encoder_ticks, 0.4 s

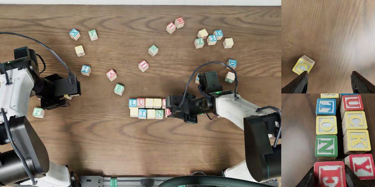R joints 10 98 41 -21 -44 -76, 256 -87 46, 2 70 -71, 100 0 2, 30. L joints 17 97 68 -63 20 97, 289 280 108, 5 -33 -94, -98 -18 1, 49. Camera 24 36 911, 33 -2 -94, 0 -100 2
2157,3162,2513,1804,1551,1184,30,2242,3156,2820,1326,2274,3154,49

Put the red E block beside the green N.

2165,3211,2517,1835,1549,1199,23,2242,3156,2820,1326,2274,3154,50
